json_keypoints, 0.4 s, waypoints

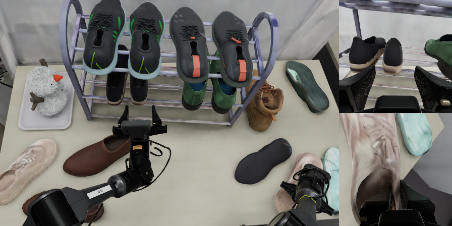R 119 -545 95, -6 -44 -90, -64 -67 37, 13. L 400 7 237, 99 -2 -11, -2 -100 6, 76. Camera -3 6 1046, 43 -10 -90, -5 -99 9
{"right": {"points": [126.3, -492.9, 202.8, 129.9, -534.2, 89.0, 108.7, -556.5, 101.2]}, "left": {"points": [280.4, 10.0, 250.5, 398.8, -40.5, 239.9, 400.4, 55.1, 234.4]}}

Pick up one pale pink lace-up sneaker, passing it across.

{"right": {"points": [131.5, -496.0, 234.2, 135.5, -547.4, 125.4, 122.3, -560.4, 132.9]}, "left": {"points": [280.5, 9.4, 250.8, 398.7, -41.2, 239.1, 400.5, 54.0, 234.0]}}
